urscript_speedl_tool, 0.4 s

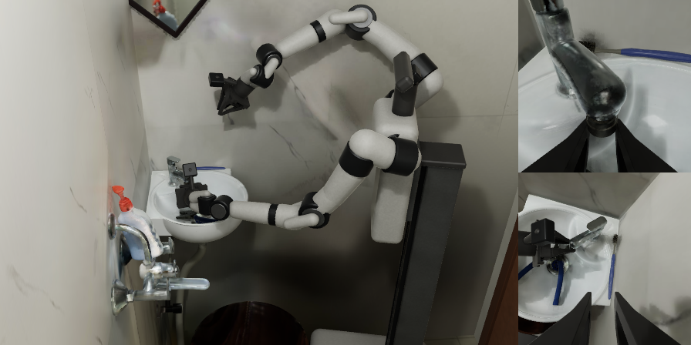R -117 898 1656, -64 77 9, -18 -27 95, 19. L -236 1173 1620, -28 32 91, 96 2 29, 21. Camera 1181, 0 56 83, 100 0 0

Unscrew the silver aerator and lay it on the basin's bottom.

speedl(in_tool([0.000, 0.000, 0.000, 0.00, 0.00, 0.00]), a=5) # right
rq_move(199) # right
speedl(in_tool([-0.015, 0.072, -0.014, 0.44, -0.30, -0.23]), a=5) # left
rq_move(255) # left
